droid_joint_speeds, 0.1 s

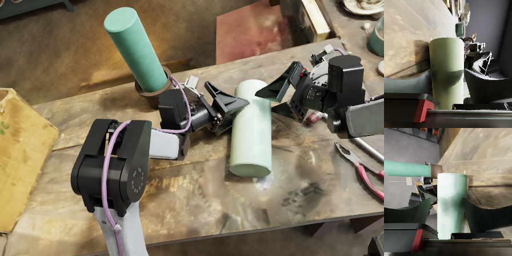R joints -2 107 44 36 -42 54, 417 -111 90, 69 64 -33, -3 -43 -90, 87. L joints -15 125 57 48 44 -62, 422 -31 64, 47 -85 -24, -10 -32 94, 87. Camera 2 -5 701, 52 14 -84, -9 -97 -22

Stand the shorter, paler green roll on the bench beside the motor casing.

[0.05, 0.01, 0.10, -0.08, 0.01, -0.11, 0.00, 0.02, -0.07, -0.26, 0.45, -0.15, -0.11, 0.00]
